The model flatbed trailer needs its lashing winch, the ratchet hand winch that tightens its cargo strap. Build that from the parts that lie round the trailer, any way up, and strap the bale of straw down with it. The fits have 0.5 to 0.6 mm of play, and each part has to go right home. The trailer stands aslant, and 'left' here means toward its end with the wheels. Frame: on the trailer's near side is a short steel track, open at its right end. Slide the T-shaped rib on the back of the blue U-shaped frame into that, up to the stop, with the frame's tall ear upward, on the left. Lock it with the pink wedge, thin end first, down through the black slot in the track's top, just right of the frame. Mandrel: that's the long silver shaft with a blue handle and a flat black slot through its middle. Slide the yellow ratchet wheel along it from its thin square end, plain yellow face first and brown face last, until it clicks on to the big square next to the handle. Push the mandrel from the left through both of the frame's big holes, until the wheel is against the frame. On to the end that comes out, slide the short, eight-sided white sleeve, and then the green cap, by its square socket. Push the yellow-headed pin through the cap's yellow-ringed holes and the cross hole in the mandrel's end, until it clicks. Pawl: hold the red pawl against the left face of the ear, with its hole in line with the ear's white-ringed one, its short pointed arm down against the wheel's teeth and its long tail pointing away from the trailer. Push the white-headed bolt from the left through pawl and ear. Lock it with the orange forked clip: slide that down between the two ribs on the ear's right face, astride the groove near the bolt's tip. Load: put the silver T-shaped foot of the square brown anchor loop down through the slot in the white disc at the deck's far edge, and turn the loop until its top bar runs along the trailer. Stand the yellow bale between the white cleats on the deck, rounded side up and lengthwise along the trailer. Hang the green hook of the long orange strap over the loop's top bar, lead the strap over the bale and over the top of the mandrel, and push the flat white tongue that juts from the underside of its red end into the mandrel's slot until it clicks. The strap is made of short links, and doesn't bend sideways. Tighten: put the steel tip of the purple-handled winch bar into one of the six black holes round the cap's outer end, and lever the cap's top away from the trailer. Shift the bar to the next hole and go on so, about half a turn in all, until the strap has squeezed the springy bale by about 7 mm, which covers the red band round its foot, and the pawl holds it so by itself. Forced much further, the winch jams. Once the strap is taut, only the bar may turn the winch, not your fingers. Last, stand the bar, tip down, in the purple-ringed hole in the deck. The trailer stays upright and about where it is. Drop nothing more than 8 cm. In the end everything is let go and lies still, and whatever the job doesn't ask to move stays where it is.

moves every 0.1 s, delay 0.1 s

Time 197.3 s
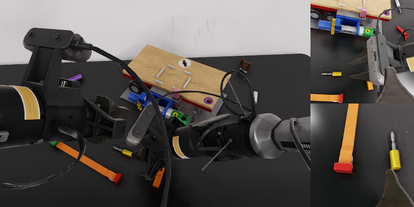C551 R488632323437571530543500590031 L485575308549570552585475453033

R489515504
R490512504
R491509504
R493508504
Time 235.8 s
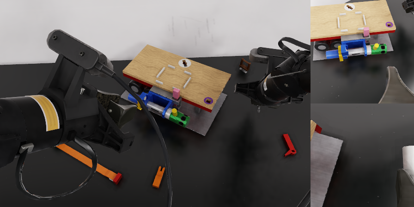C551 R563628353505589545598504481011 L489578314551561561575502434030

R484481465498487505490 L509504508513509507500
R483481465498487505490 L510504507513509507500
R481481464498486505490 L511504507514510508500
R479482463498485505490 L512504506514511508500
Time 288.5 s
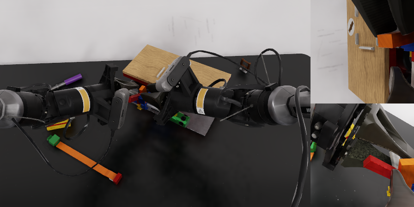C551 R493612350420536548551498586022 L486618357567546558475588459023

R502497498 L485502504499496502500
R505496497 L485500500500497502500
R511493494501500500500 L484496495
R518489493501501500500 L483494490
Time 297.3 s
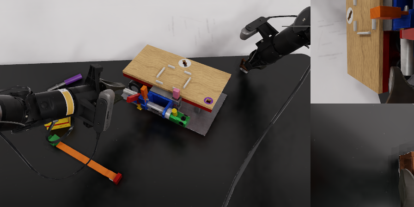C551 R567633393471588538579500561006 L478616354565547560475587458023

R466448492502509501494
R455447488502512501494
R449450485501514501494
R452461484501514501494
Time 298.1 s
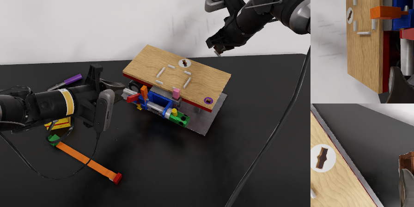C551 R540611385481588544592500539006 L478616354565547560475587458023

R470483492503510501494
R466483491503511501494
R463485490503511502494
R468488492503510502494
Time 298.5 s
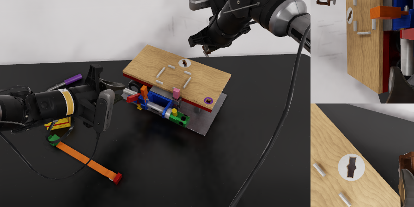C551 R530608383486587547596499529006 L478616354565547560475587458023

R474493493502509501494
R484496496502506500494
R487501497501505500494
R489503498501504500494
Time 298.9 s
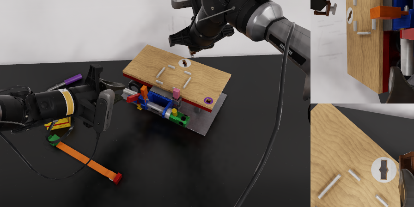C551 R523607380490587549598500521006 L478616354565547560475587458023

R490504499501504500494
R491503499501503500494
R493503499
R495504500
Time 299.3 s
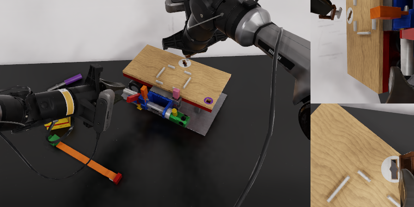C551 R520609380492587549599500517006 L478616354565547560475587458023

R497505500
R498506501
R498506501
R498504501
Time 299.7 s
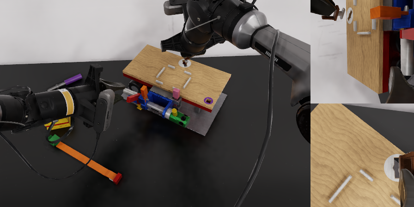C551 R520610379493587549599499516006 L478616354565547560475587458023

R498502501
R498501501
R498500501
R498500502
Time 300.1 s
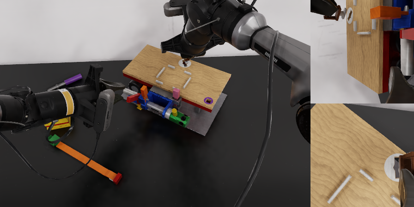C551 R520611379493587549599499516006 L478616354565547560475587458023

R498499501
R498499501
hold
hold
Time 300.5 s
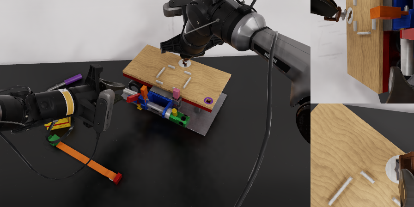C551 R519611380492586550599499517006 L478616354565547560475587458023

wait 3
R501501499500501500494
R502503499499502500494
R503504498499503499494
R503504498499503499494
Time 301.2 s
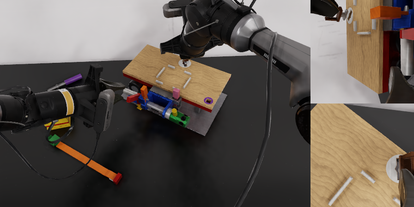C551 R519611380493586550599499516006 L478616354565547560475587458023

R502504498
R502504498
R501504498
R501504498
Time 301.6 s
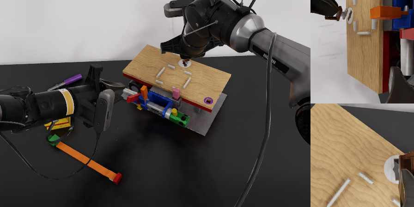C551 R520612380494586551599499514006 L478616354565547560475587458023

R501503498
R502504498
R502503498
R501503498
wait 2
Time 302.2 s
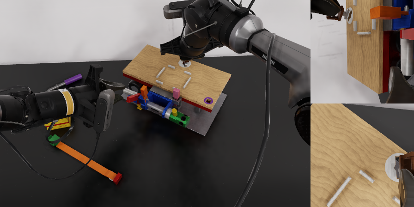C551 R520612379494587550599499514006 L478616354565547560475587458023

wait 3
R500500501
R501501501
R501502501
R501503501
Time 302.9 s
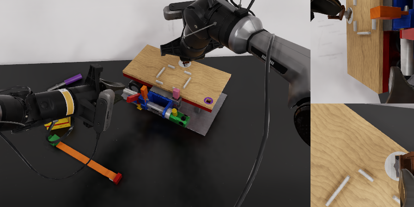C551 R520613379495587549599498514006 L478616354565547560475587458023

R501503501
R500503501
R500502500
R499503500
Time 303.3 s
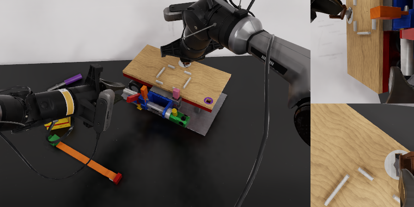C551 R520614379495587549599498514006 L478616354565547560475587458023

R498503500
R497504500
R499504500
R501504500
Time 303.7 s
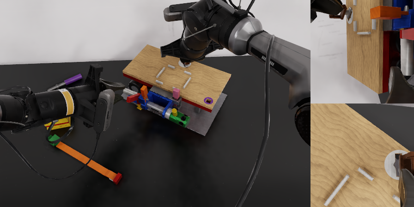C551 R520614379495587550599498513006 L478616354565547560475587458023

R502504501
R503504500
R503504500
R504505500
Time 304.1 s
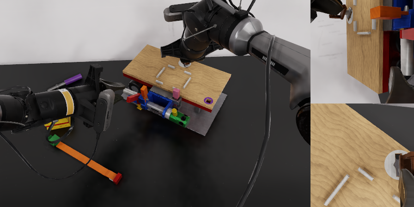C551 R520614379495586550599498514006 L478616354565547560475587458023

R503505500
R501506499
R501508500
R500509501
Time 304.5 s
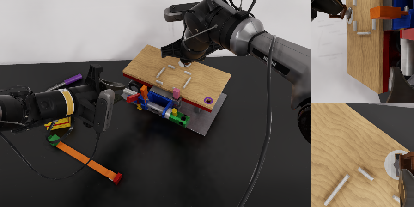C551 R520614379494586550599498514006 L478616354565547560475587458023

R499511502
R499513503499501499494
R499513503
R500500500500500500494
R500500500
hold
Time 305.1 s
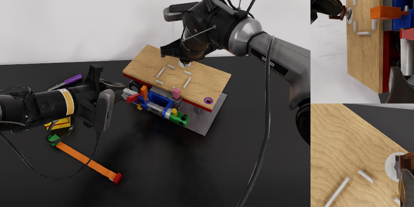C551 R520614379495586551599498513006 L478616354565547560475587458023

hold
R500500500
R501498501
R501497501498501500494
R500495502
R500495502
R500496502
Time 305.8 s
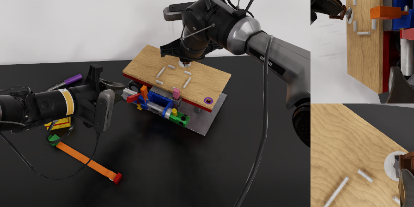C551 R520614379496587549599497512006 L478616354565547560475587458023

R500495502
R500495502
R499496502
R499496502
R500496502
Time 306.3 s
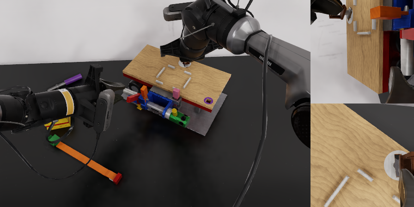C551 R520613379496587549599498512006 L478616354565547560475587458023

R500496502
R501497502
R500498501
hold
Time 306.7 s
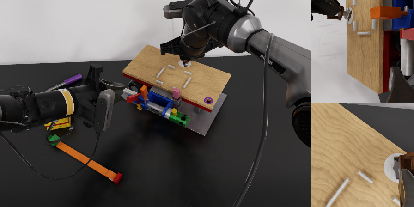C551 R520613380495587549599498512006 L478616354565547560475587458023

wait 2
R499501500
R499502500
R498503499
R498504499
R498505499
R499506498
R498506498
R497506498
R496504498
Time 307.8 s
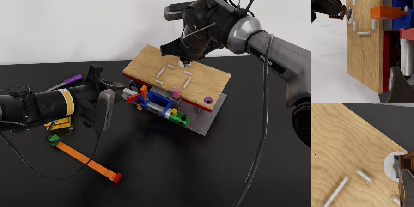C551 R520614379496587549599498512006 L478616354565547560475587458023

R495504498
R498504498
R500504499
R501504499
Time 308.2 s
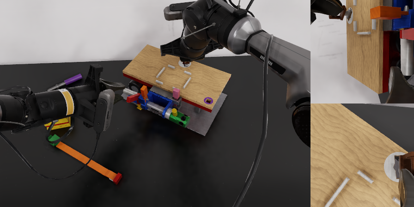C551 R520614379495587549599498512006 L478616354565547560475587458023

R501505498
R502505498
R502505498
R501506498
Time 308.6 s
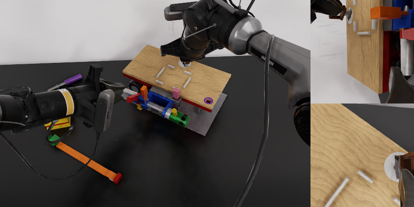C551 R520614379495587550599499512006 L478616354565547560475587458023

R500506497
R499508498
R498510498
R498511499499499499494
R498513501
R498513501
R498513500
R498513500
R498513500
R498513500
R499513500
R499512499
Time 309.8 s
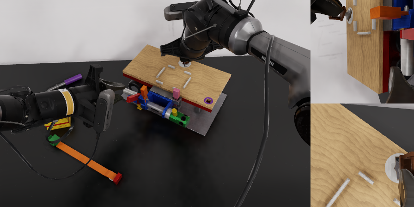C551 R519614380494586551599499513006 L478616354565547560475587458023

R500511498
R500500500500500500494
R500500500
R500497500
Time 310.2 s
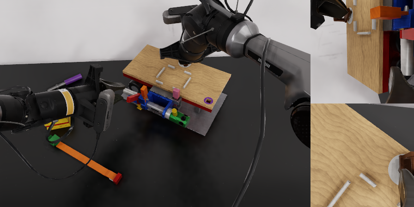C551 R519617380495587550599498514006 L478616354565547560475587458023

R500493500
R500493500
R502501497498501500494
R503510493496501499494
R504515490494501498494
R506519488492502497494
R506518487492502497494
R506516488493502497494
R505516488493502498494
R506516488493502498494
R504507493496501499494
R502497497499500499494
R501494498501500500494
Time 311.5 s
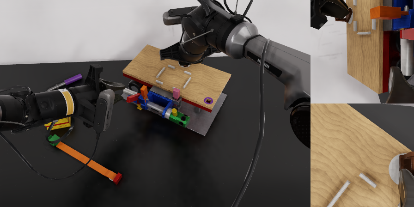C551 R519617380494586550599499513006 L478616354565547560475587458023

R500491499
R501492498
R502492498
R501492498
R501492498
R501492498
R501492498
R500492499
R501492499
R501493499501498501494
